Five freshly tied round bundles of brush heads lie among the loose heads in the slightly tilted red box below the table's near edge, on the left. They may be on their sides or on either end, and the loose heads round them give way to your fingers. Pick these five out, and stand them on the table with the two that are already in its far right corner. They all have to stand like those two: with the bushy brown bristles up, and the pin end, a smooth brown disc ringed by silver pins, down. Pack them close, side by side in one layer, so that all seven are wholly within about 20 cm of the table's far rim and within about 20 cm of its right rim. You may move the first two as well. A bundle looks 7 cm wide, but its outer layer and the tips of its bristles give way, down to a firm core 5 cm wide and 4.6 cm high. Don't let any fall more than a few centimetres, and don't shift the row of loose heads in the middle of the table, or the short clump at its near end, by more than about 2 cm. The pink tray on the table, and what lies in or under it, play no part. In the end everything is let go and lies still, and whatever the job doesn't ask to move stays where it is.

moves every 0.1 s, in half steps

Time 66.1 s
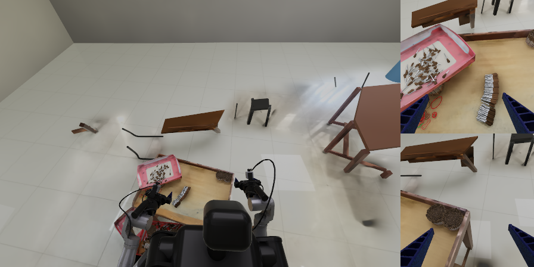C551 R571767372490557582599502510104e577765266 L438768350525557578595502468103e414743234

L491518494492496497500e500500500
L469570478474482485500e498498498
L442630451452466473500e499496496
L426678413435454468500e499494494
L422696378425444466500e497494491
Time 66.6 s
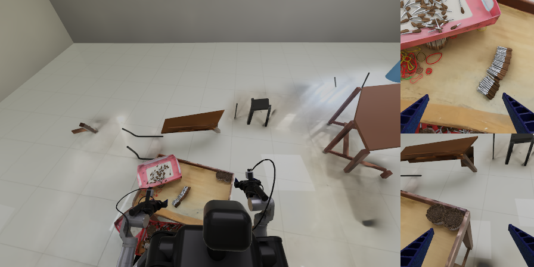C551 R571767372490557582599502510104e577765266 L426795338519578560597477499103e414742233

L429688351422440470500e497492491
L441660343427442475500e497494493
L458618360442454483500e499494494
L476570406463472491500e499496496
L491528460484488497500e500498498
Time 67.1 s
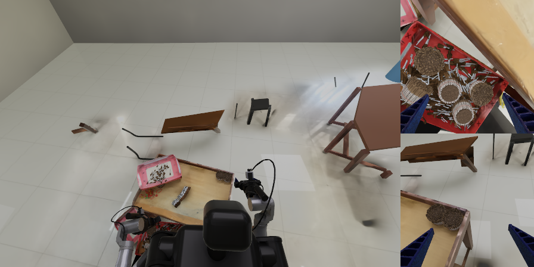C551 R571767372490557582599502510104e577765266 L415826308517596524583473548103e413741232

L498506489
hold
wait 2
L495508493496496497500e500500502
L485528483489482496500e499504508
L471550468481466494500e497508518
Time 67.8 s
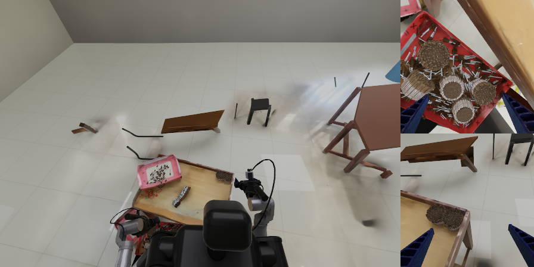C551 R571767372490557582599502510104e577765266 L413830305517597520577474558103e413741233

L462568452472454495500e498512524
L456576439467446494500e497514530
L456576431464442496500e496514534
L459568425464444498500e496512534
L466556431467450500500e497510530
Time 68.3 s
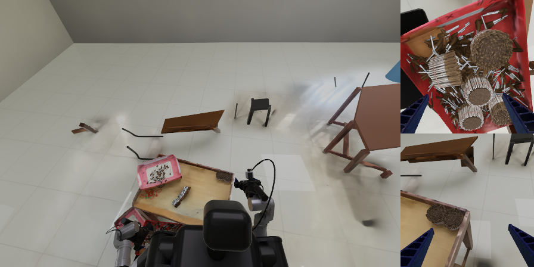C551 R571767372490557582599502510104e577765266 L404846290516599501543492590103e412744240

L474540442473460501500e498508524
L486524465484476501500e499504516
L494510487494492501500e499502506
hold
hold
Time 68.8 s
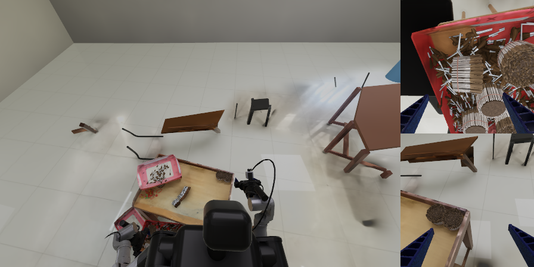C551 R571767372490557582599502510104e577765266 L400852282516598491525505597103e412745243

hold
hold
L502518500500500500469
L505536497500502500469
L509544494500500500481
L509540496
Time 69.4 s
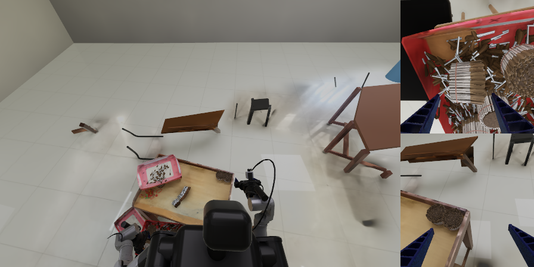C551 R571767372490557582599502510104e577765266 L401858282516598491525505597073e414748246

L507534497
L507528497
L505522497
L505518497
L502514498
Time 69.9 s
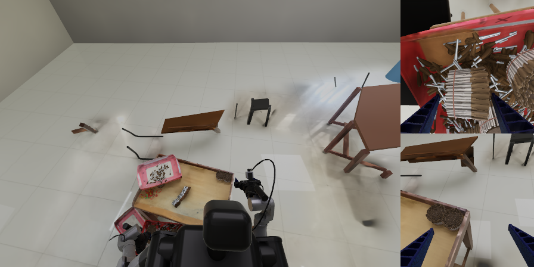C551 R571767372490557582599502510104e577765266 L402864281516598491525505597073e416751249

L504512499
L504512501
L504512499
L502510498
L502510498
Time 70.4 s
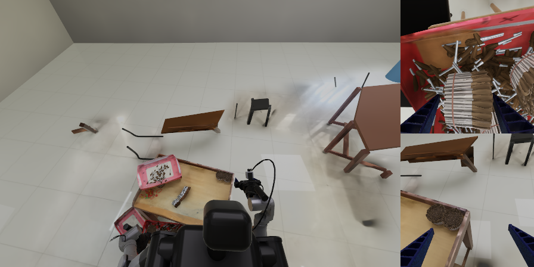C551 R571767372490557582599502510104e577765266 L402867281516598491525505597073e417752251

L502506500
hold
hold
hold
L502500500500500500460
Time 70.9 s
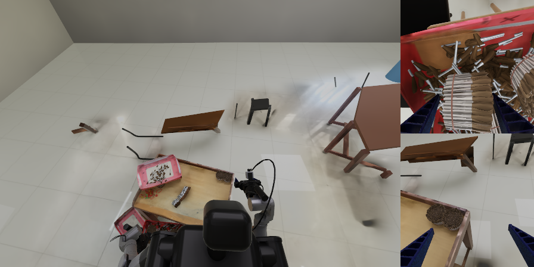C551 R571767372490557582599502510104e577765266 L402867281516598491525505597066e417752252

L502500500500500500460
L502500500500500500460
L500500500500500500460
L500500500500500500460
L500500500500500500460
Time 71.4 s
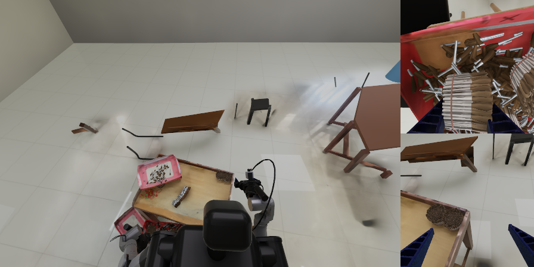C551 R571767372490557582599502510104e577765266 L402867281516598491525505597046e417751250

L499454504500502498490
L499410506
L515396519510508490490
L543406530518512479490
L557416535521514473490
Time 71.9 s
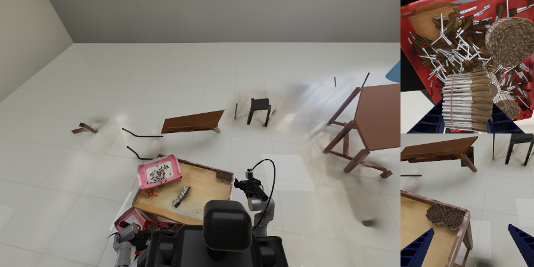C551 R571767372490557582599502510104e577765266 L408849284524597496529497596046e413745240

L560420537523516474490
L566424540523516476490
L570426541522514478490
L573428544524514478490
L576428542524514478490
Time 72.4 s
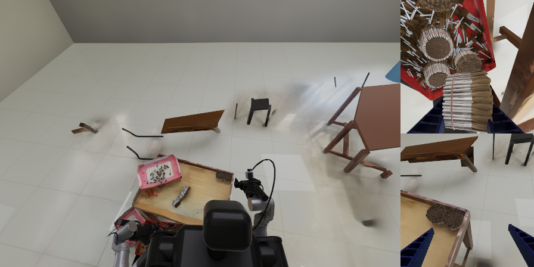C551 R571767372490557582599502510104e577765266 L428828296548587512538467586046e413742234

L575430544524514478490
L575430544524514478490
L575430544524514478490
L575430544526514478490
L577430546526514478490
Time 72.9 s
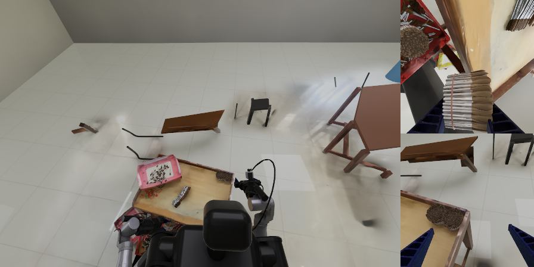C551 R571767372490557582599502510104e577765266 L448810307566571523539441571046e416744233

L577430546526512480490
L577430546528512481490
L577430546528512479490
L577430546530512479490
L579430547530512481490
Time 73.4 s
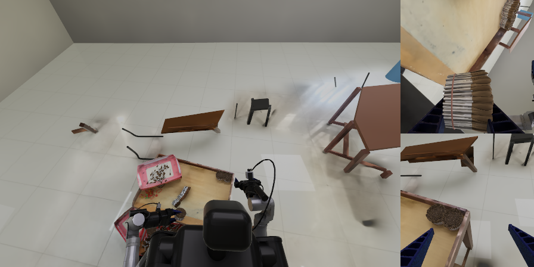C551 R571767372490557582599502510104e577765266 L465795317579553530533421552046e420749236

L579428545530512481490
L579428545530512481490
L579428545530510481490
L579428545530512479490
L546456527517508487490
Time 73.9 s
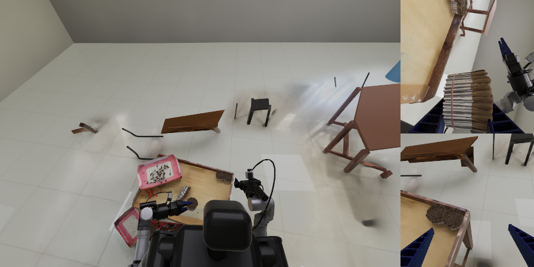C551 R571767372490557582599502510104e577765267 L486776329590529532522406525046e426756244

L512486510505502497490
hold
hold
R485496503500496502500e501500504
R448484509503486507500e507496518
R396466514504472513500e514492533
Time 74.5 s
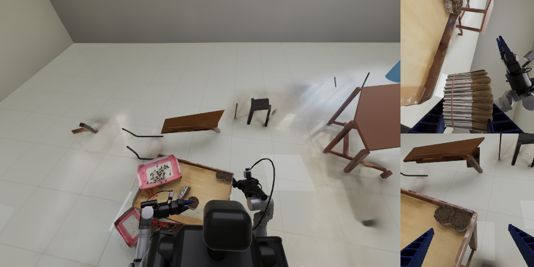C551 R563765373482555581598506517104e578764269 L487775330590528532521405524046e427757245

R352454510503458515500e519488552
R323448492501448516500e523482565
R309452463495442515500e525474574
R312460436490438508500e526466580
R332474409486438501500e526460582
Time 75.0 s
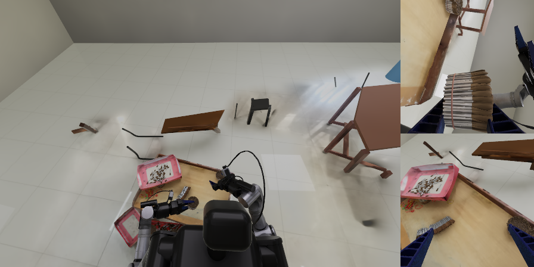C551 R517754364439554559577520561104e584758286 L487775330590528532521405524046e427757245

R361492390480442496500e525454578
R397510382477446490500e522450571
R432522384477452484500e518448566
R462526398477462480500e514450557
R485526416481472480500e512456547
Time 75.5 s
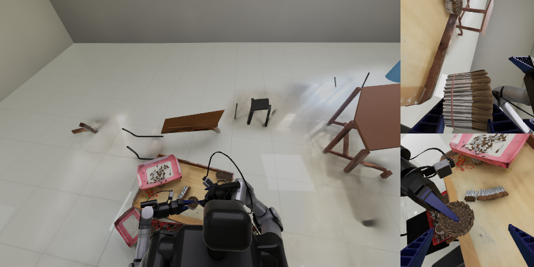C551 R497757335429569517549530582104e589746302 L487775330590528532521405524046e427757245

R499520439485480483500e508466532
R502514464492488488500e505478519
R502506488497496495500e503490509
hold
hold
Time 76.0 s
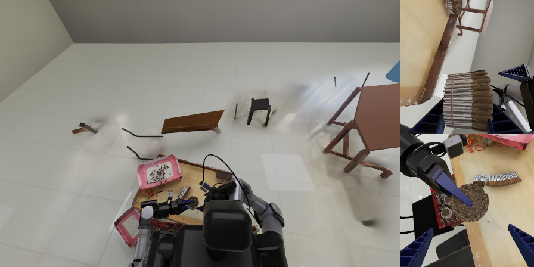C551 R497760328433574508545532584104e590742306 L487775330590528532521405524046e427757245

hold
hold
R479520504500502502476
R460540505499504504476
R464542498497504504486
R472536499
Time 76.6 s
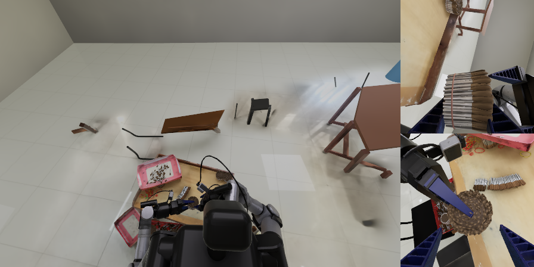C551 R491766329432572510546533582080e587745304 L487775330590528532521405524046e427757245

R473530501e492504499
R478526500e492502501
R483522503
R484518501
R486516499
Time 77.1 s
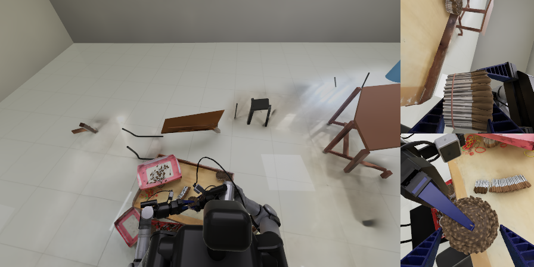C551 R486771330432572510546533582080e585747304 L487775330590528532521405524046e427757245

R490512498
R492510499
R492510501
R490510500
R492510501
